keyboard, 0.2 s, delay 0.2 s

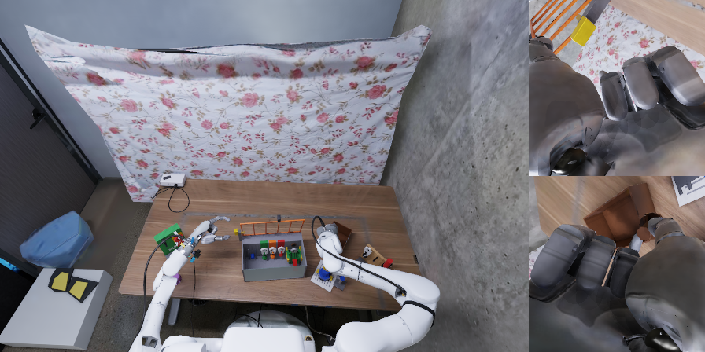R 276 1173 582, 39 91 -15, -26 -5 -97, 14, tips -48 -149 231, -47 -170 231, -22 -137 133, -3 -139 130, 16 -145 125. L -184 1083 614, 94 34 6, -7 0 100, 72, tips -85 123 222, -85 208 221, -35 144 124, -15 144 123, 4 153 118. Camera 1332, -1 76 65, 100 2 0

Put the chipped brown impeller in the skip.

R> d13 f7 w11 e3 x14 L> z3
